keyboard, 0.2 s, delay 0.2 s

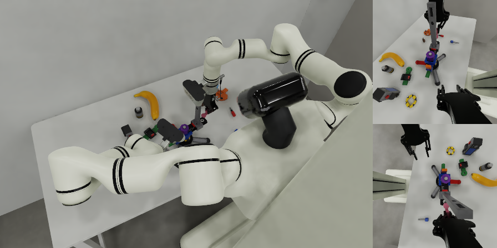R 91 876 654, 2 100 2, -56 -1 83, 10. L -36 917 445, 27 91 33, 76 0 -65, 44. Camera 1035, 0 83 56, 100 0 0

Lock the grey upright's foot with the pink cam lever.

R> a1 f5 s1 x10
